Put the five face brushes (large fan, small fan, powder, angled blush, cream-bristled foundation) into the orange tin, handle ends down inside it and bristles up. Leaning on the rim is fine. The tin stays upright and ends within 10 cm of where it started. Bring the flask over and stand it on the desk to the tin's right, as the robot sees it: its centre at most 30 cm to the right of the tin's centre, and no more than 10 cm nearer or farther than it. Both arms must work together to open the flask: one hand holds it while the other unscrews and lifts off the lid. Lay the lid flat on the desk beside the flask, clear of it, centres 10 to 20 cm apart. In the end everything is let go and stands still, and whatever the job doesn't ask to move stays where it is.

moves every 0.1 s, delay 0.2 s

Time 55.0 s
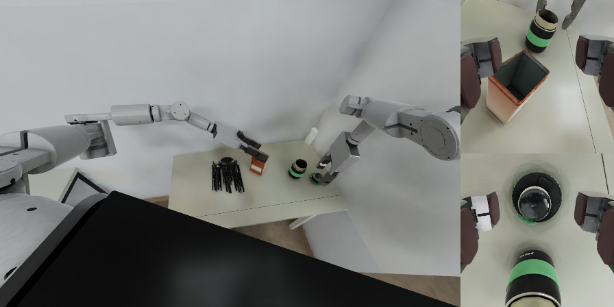C553 R632692355500600499471499404101e597545293 L541661371584554492514464408101e376587348 E518553

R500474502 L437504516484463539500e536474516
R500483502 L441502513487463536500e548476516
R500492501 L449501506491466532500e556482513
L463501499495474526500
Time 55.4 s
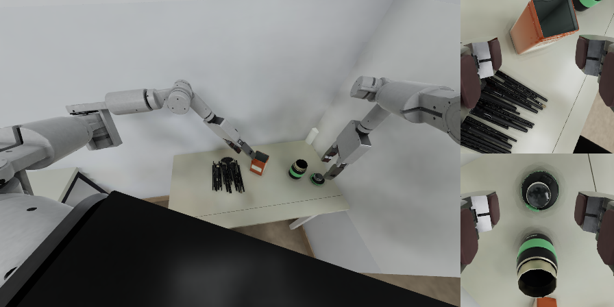C553 R632678356500600500471500404101e596535291 L518665373551586499565461435101e384579352 E518553

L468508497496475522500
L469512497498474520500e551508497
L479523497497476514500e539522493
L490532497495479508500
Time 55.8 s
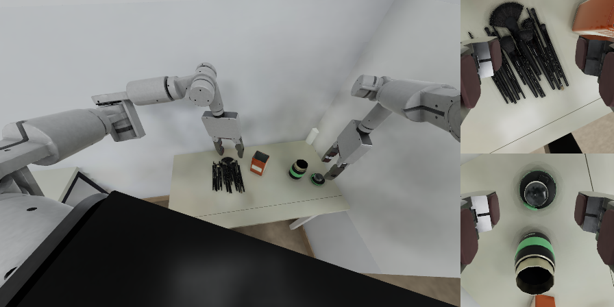C553 R632677355500600499471499404101e595535290 L501667373513599505596489474101e406575355 E518553

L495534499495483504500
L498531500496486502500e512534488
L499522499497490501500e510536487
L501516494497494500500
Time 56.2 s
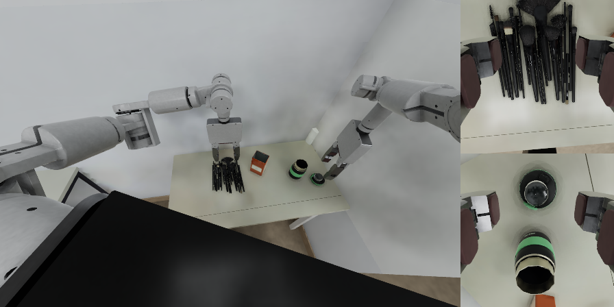C553 R632677355500600500471499404101e595535291 L496679375501600502600499504101e416582353 E518553

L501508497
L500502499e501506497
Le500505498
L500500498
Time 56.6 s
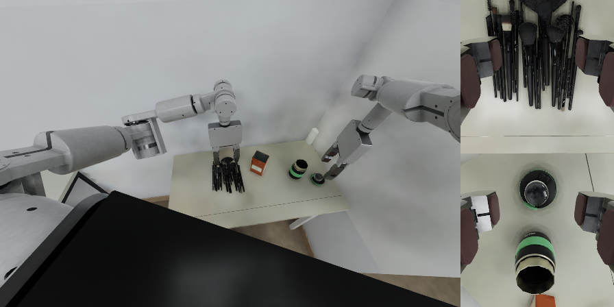C553 R632677355500600500471499404101e595535290 L496684374500600500599500512101e419591350 E518553

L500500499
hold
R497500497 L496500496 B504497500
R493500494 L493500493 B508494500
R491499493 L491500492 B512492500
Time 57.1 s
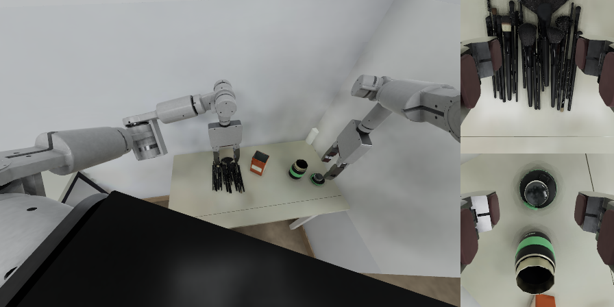C553 R631677355500600499471499404101e595534291 L496684374500600500599500512101e420592349 E518553

R491499493 L491500492 B515490500
R491499492 L491500492 B516490500
R490499492 L491500493 B516490500
R490499493 L490500493 B516490500
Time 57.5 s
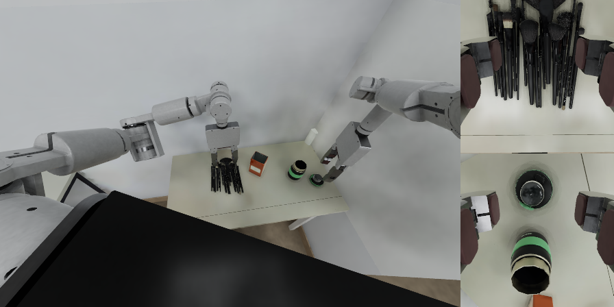C553 R627676354500600499471499404101e590531292 L492683374501600500599500512101e415592352 E518553

R490499493 L490500492 B516490500
R491499493 L491500492 B517489500
R495499496 L495500496 B513492500
R498500499 L498500499 B509495500
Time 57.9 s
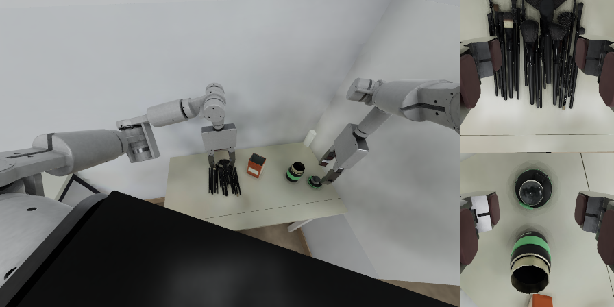C553 R623676349500600499471499404101e586529289 L488684370501600500599500512101e411595351 E518553

B505497500
hold
hold
hold
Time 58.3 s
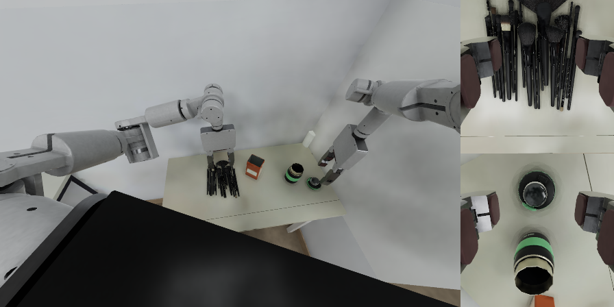C553 R627673351500600499472499404101e589524290 L491680370500600500599500513101e414592351 E518553

L500501496
L500503491
L501507481500499502492e511525486
L501510473500498503492e518534480
L505516457499498503484
L504519452499498503484
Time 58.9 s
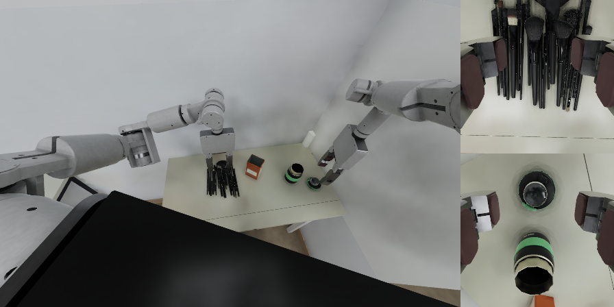C553 R627673351500600499472499404101e589524290 L490682365497600500599503514091e416597348 E518553

L503520447499498504488e523538468
L503521445499498505484e528543460
L505526456498499502507
L503528477499500501491
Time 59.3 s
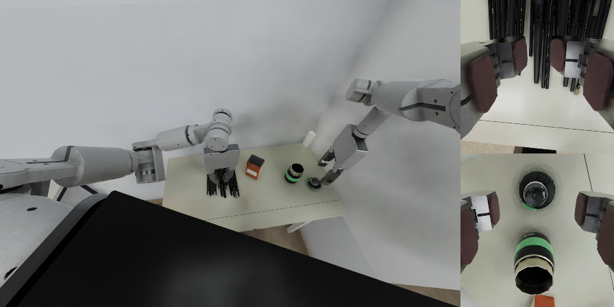C553 R627673351500600499472499404101e589524290 L491690346492600499598508518049e424610338 E518553

L499522496500499501514e504520478
L497515506e505519478
L499508509
L497503514
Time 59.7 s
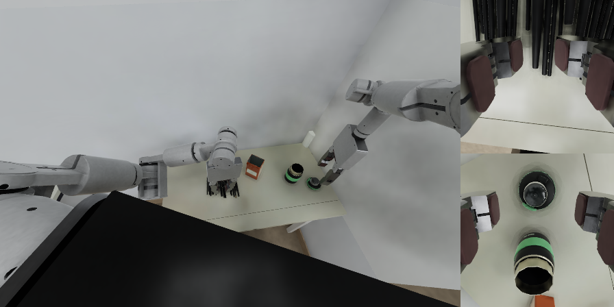C553 R627673351500600499472499404101e589524290 L492699338490600499598510519050e428620329 E518553

L497500517e504502495
L497499518e506504493
L499500515
L497500517
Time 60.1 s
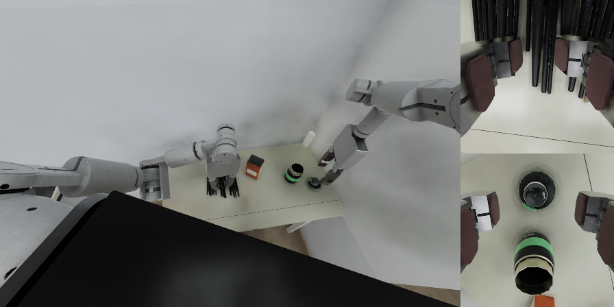C553 R627673351500600499472499404101e589524290 L491701345490600499598510519049e428622327 E518553

L496499518
L496499518e503498500
L498499515e505500498
L499500510
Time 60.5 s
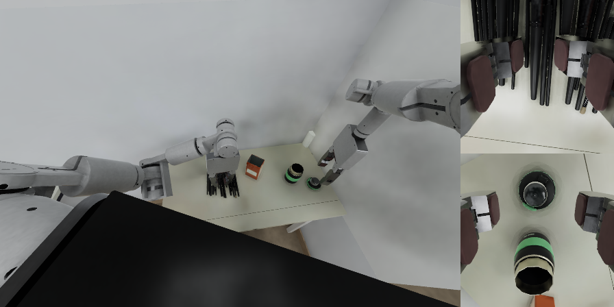C553 R627673351500600499472499404101e589524290 L490701351490600498598510519049e428621327 E518553

L499495505
L500491501
L501484502
L501478504
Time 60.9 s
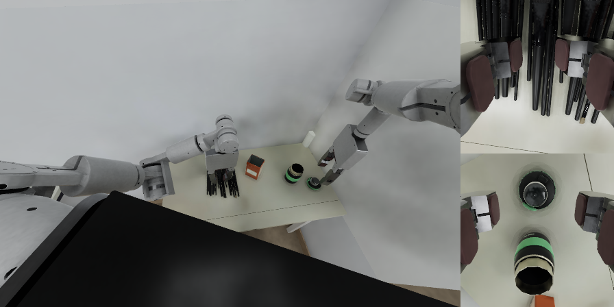C553 R627673351500600499472499404101e589524290 L488700355490599498598510519051e429620328 E518553

L502484522500500498500
L503493540501500496500
L500498553501500496500
L500500559501500496500
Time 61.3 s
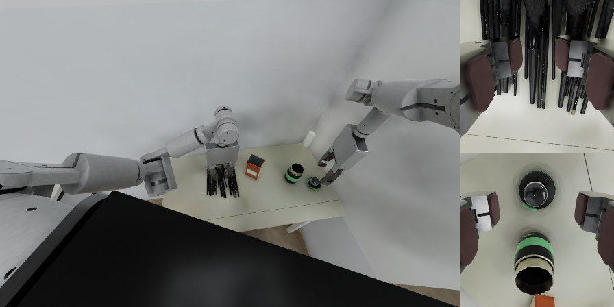C553 R627673350500600499472499404101e589524290 L490694360493600498598508518049e430616331 E518553

L500500557501499496496
L500501552501499496495
L499507535
L499513519
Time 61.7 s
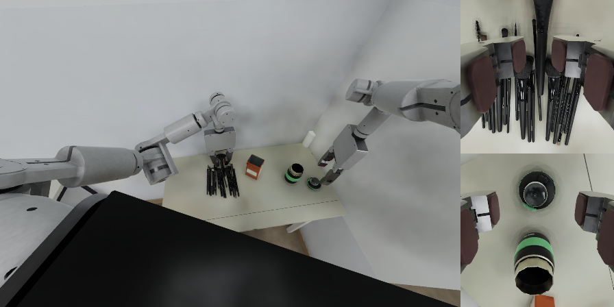C553 R627673351500600499472499404101e589524290 L491694383499600499598501518044e428609339 E518553

L499514508
L499511502
L500505500
hold
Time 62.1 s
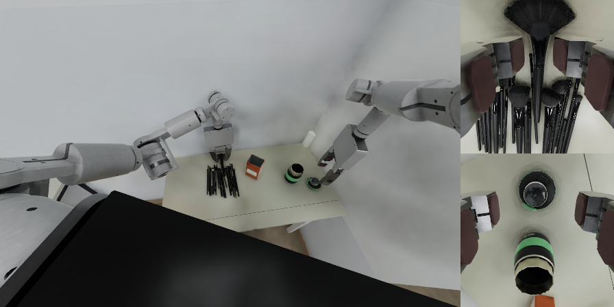C553 R627673351500600499472499404101e589524290 L490699392500600500598500519046e427605341 E518553

hold
hold
hold
hold
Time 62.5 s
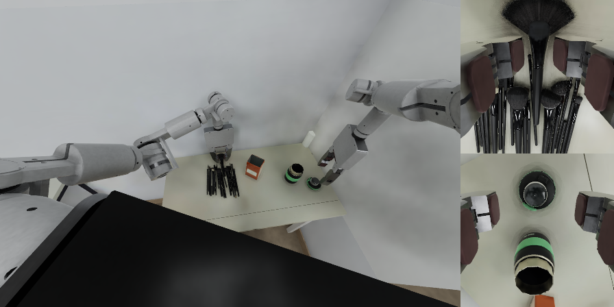C553 R627673351500600499472499404101e589524290 L490700392500600500598500519045e427606341 E518553

hold
hold
hold
hold
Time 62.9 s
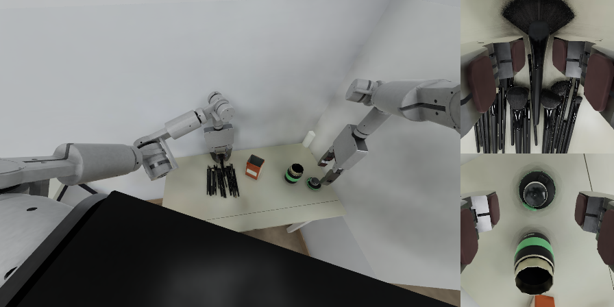C553 R627673351500600499472499404101e589524290 L490700392500600500598500519044e427606341 E518553

hold
hold
hold
hold
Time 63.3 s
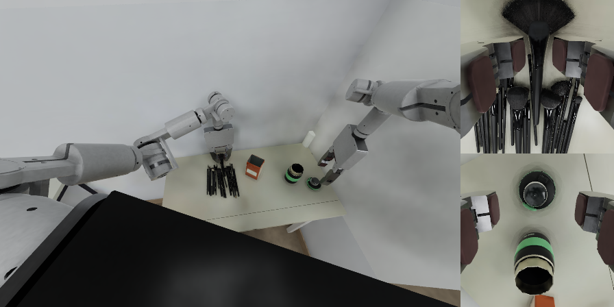C553 R627673351500600499472499404101e589524290 L490700392500600500598500519045e427606341 E518553

hold
hold
hold
hold
